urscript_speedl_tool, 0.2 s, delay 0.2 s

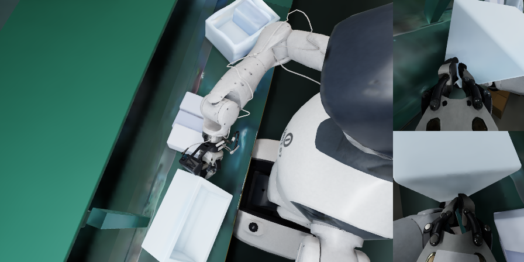R 33 909 97, -15 64 -76, -68 49 54, 0. L -83 913 -164, 2 69 72, 52 -62 58, 0. Camera 1091, 0 96 27, 100 0 0

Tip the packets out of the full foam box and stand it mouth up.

speedl(in_tool([-0.019, 0.017, 0.084, 0.06, -0.15, 0.61]), a=5) # right
rq_move(255) # right
speedl(in_tool([-0.029, -0.082, 0.019, 0.02, -0.06, -0.73]), a=5) # left
rq_move(254) # left
